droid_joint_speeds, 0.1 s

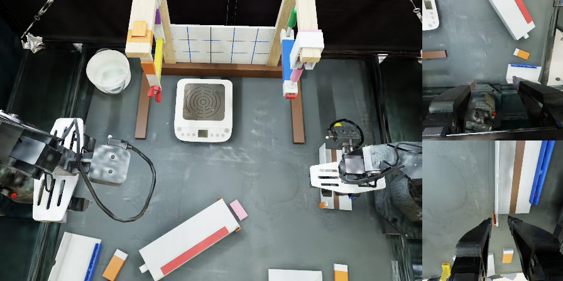R joints -2 -17 51 1 55 89, -8 -252 69, 0 -1 -100, -1 -100 1, 24. L joints -18 -27 17 2 90 -18, -58 239 279, -1 -16 -99, -100 1 1, 59. Camera -183 23 836, 36 2 -93, 5 -100 0

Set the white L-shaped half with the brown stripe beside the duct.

[-0.01, 0.08, 0.11, 0.03, -0.20, -0.03, 0.62, 0.00, 0.00, 0.00, 0.00, 0.00, 0.00, 0.00]
